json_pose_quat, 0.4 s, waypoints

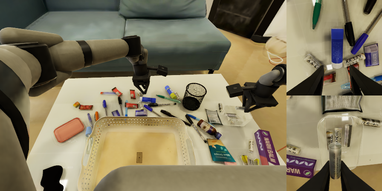R 407 -342 92, 0 1 -100, 100 -8 0, 15. L 533 51 71, -13 -17 -98, -99 12 11, 37. Base. Camera 65 61 521, 69 -1 -72, 0 -100 1
{"right": {"position": [0.407, -0.342, 0.092], "rotation": [0.003, -0.736, -0.677, -0.001], "gripper": 0.015}, "left": {"position": [0.533, 0.051, 0.071], "rotation": [0.105, 0.664, -0.740, 0.018], "gripper": 0.037}, "base": [0.000, 0.000, 0.000]}

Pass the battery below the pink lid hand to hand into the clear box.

{"right": {"position": [0.408, -0.343, 0.089], "rotation": [-0.001, -0.736, -0.677, 0.002], "gripper": 0.011}, "left": {"position": [0.530, 0.044, 0.062], "rotation": [0.092, 0.656, -0.748, 0.031], "gripper": 0.038}}
